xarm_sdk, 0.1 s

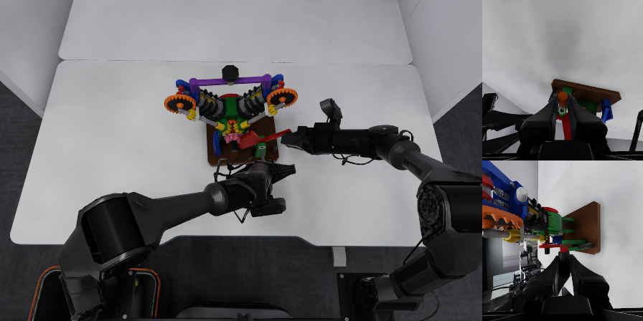R 356 -124 134, 26 81 -52, 7 -56 -83, 18. L 293 -64 91, 52 -18 -84, -9 96 -26, 16. Camera -1 3 849, 39 -1 -92, 1 -100 2
right.set_servo_cartesian([355.9, -123.5, 134.3, -122.4, -11.9, -10.4])
right.set_gripper_position(152)
left.set_servo_cartesian([293.3, -63.8, 91.2, -162.7, 28.8, -166.4])
left.set_gripper_position(133)

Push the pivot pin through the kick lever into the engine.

right.set_servo_cartesian([356.0, -120.3, 126.3, -122.1, -11.2, -10.9])
right.set_gripper_position(0)
left.set_servo_cartesian([293.2, -63.7, 91.2, -162.7, 28.8, -166.4])
left.set_gripper_position(0)
